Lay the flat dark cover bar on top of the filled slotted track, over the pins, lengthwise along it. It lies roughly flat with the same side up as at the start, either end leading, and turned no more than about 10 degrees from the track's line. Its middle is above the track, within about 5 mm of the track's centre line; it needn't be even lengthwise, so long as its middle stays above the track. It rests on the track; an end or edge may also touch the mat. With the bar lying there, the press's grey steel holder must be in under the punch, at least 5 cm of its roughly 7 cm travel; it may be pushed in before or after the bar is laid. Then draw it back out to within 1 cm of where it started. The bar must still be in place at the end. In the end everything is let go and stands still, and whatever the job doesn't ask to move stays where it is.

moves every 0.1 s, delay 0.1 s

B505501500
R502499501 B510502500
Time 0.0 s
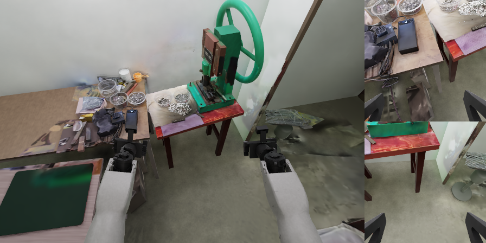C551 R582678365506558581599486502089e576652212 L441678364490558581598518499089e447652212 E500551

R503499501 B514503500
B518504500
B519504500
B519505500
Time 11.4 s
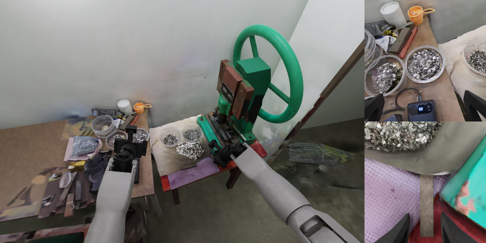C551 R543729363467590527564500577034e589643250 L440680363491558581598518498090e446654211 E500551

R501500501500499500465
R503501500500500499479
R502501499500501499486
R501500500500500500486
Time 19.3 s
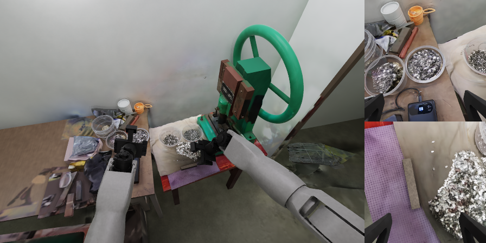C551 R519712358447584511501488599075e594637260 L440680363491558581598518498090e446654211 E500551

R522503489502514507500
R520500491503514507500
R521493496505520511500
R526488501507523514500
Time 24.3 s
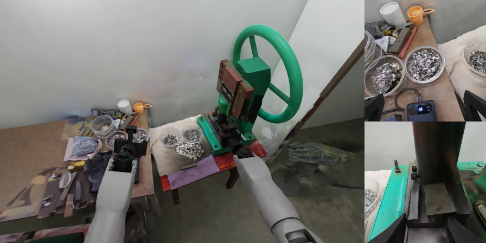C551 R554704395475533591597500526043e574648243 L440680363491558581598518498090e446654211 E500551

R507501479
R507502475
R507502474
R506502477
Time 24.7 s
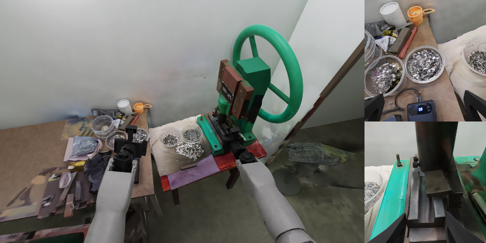C551 R556704388476533591597500526043e576650236 L440680363491558581598518498090e446654211 E500551

R505502480
R504502486
R503502491
R501502495
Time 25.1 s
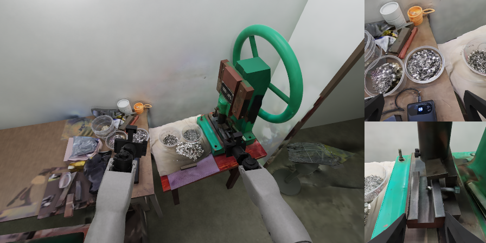C551 R557704382476533591597500526043e578652229 L440680363491558581598518498090e446654211 E500551

R501501497
R501501497
R501502497
R500502498
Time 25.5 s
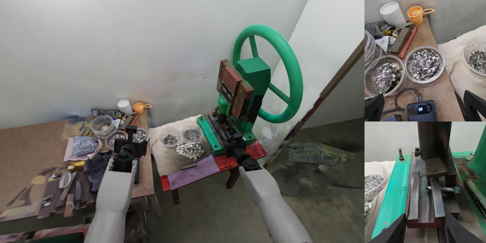C551 R558704381476533591597500526043e578652228 L440680363491558581598518498090e446654211 E500551

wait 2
R500501499500500500521
R500501499500500500521
R501500496500500500516
R502498495
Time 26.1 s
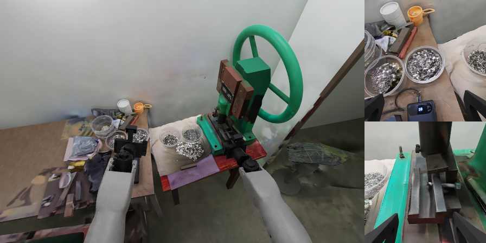C551 R558705380476533591597500526061e578652227 L440680363491558581598518498090e446654211 E500551

R505495487
R509496479
R510494472
R512492471
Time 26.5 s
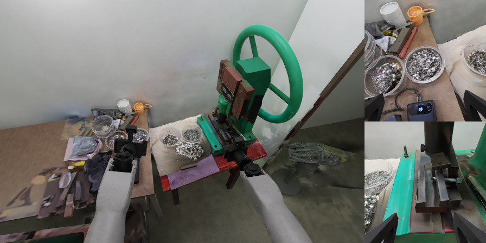C551 R558703374475533591596500527062e580653221 L440680363491558581598518498090e446654211 E500551

R510490476
R508489482
R506492489
R505493495
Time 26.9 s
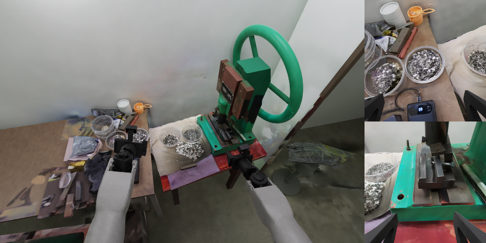C551 R561702363475534590596500527062e583653210 L440680363491558581598518498090e446654211 E500551

R503495500
R503495503
R503496504
R503496504
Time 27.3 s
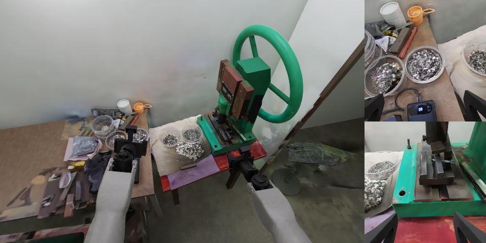C551 R561702362475534590596500527062e584653208 L440680363491558581598518498090e446654211 E500551

R503496504
R503496504
R502497503
R501497503
R500498501
R500500500
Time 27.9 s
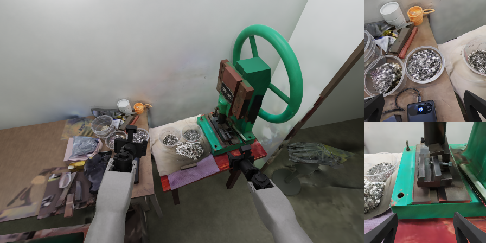C551 R562701362475534591596500527062e584653208 L440680363491558581598518498089e446654211 E500551

hold
hold
hold
hold
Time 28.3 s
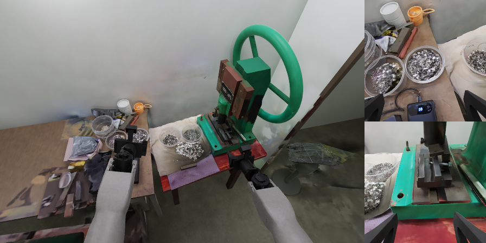C551 R562701362475534591596500526062e584653208 L440680363491558581598518498089e446654211 E500551

hold
hold
hold
hold
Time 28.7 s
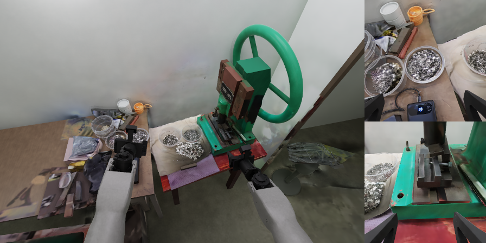C551 R562701362475534591596500526062e584653208 L440680363491558581598518498089e446654211 E500551

hold
hold
hold
hold
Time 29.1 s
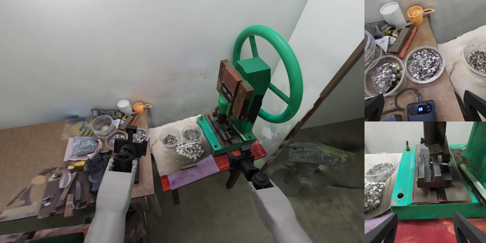C551 R562701362475534591596500526062e584653208 L440680363491558581598518498089e446654211 E500551

done
